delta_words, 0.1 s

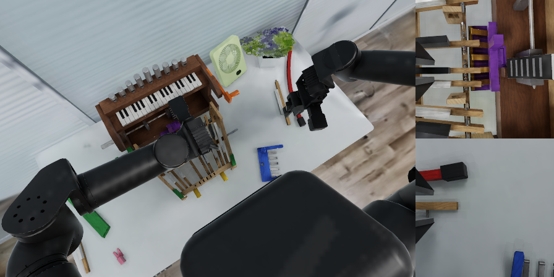R 320 794 361, -1 100 -1, -99 -1 -16, 28. L -51 744 226, -12 97 21, 88 0 48, 15. Camera 848, 0 95 31, 100 0 0

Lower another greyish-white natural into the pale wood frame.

R right 1 down 12 away 1 tipaway 0 open 1 L left 1 up 26 away 1 tipaway 1 close 1
